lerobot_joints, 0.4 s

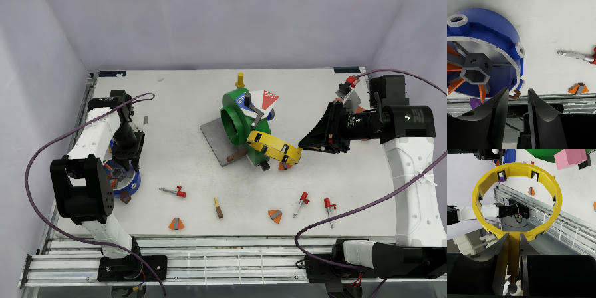R joints -1 74 92 -78 -49 24, 222 -165 337, 34 74 -58, -2 -61 -79, 12. L joints 1 101 83 -72 0 7, 287 319 110, 1 0 -100, -9 -100 0, 24. Camera -165 18 971, 51 2 -86, -1 -100 -2
{"right_j1.pos": -1.5, "right_j2.pos": 73.9, "right_j3.pos": 92.4, "right_j4.pos": -78.3, "right_j5.pos": -49.2, "right_j6.pos": 24.1, "right_grip.pos": 15, "left_j1.pos": 1.4, "left_j2.pos": 100.8, "left_j3.pos": 82.8, "left_j4.pos": -71.6, "left_j5.pos": -0.3, "left_j6.pos": 7.4, "left_grip.pos": 30}

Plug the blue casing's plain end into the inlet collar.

{"right_j1.pos": -1.5, "right_j2.pos": 73.9, "right_j3.pos": 92.4, "right_j4.pos": -78.3, "right_j5.pos": -49.2, "right_j6.pos": 24.1, "right_grip.pos": 0, "left_j1.pos": 1.5, "left_j2.pos": 101.5, "left_j3.pos": 77.8, "left_j4.pos": -66.1, "left_j5.pos": -0.3, "left_j6.pos": 7.6, "left_grip.pos": 29}
